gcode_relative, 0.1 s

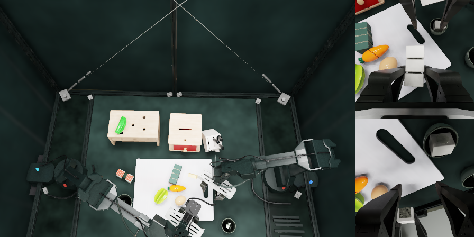R -83 -153 79, -26 17 -95, -56 -83 1, 52. L -160 -70 89, 55 -33 -77, -53 -85 -2, 30. Camera -293 -18 1300, 41 1 -91, 2 -100 0

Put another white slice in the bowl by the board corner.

T1 G91 G1 X-7.1 Y9.3 Z5.6 A0.1 B0.3 C-0.1 S53.0
T2 G91 G1 X0.0 Y0.0 Z0.0 A0.0 B0.0 C0.0 S17.6
